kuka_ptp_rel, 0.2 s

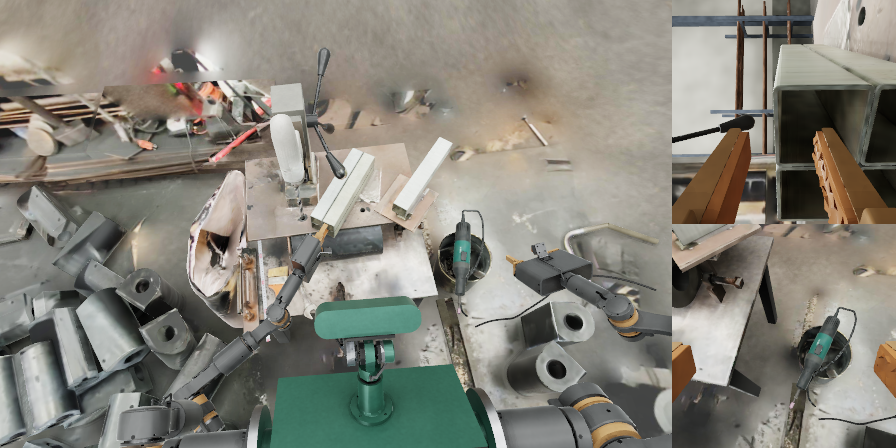R joints 90 20 83 128 -19 -26 -61, 408 -452 332, 71 23 -67, 26 -96 -6, 69. L joints -135 -87 144 -92 77 22 8, 565 65 245, 85 -52 -1, -1 1 -100, 24. Camera 35 44 1333, 45 -1 -89, -7 -100 -2

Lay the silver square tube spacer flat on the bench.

R: GRIP(69.6)
L: PTP_REL {A1 -1.33, A2 -3.32, A3 -2.42, A4 3.97, A5 0.94, A6 -2.48, A7 0.06}
L: GRIP(23.3)
